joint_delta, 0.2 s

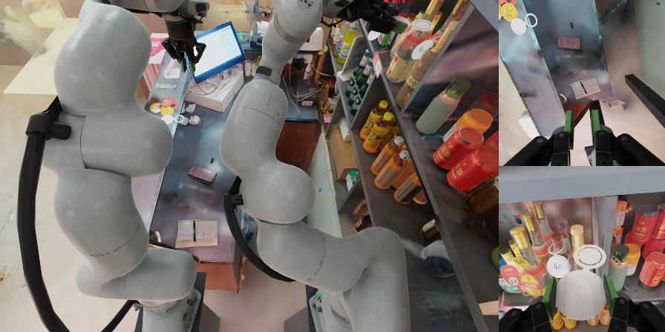R joints -101 -65 69 -89 -2 103 67, 570 -331 635, 3 -96 -29, -100 -2 -3, 60. L joints 0 11 -3 -80 1 91 11, 613 243 448, -1 0 -100, -22 -98 0, 24. Camera -123 13 991, 55 2 -83, 4 -100 0

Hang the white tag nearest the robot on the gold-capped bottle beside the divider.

R467521515537507463485460 L499499500500501499499501
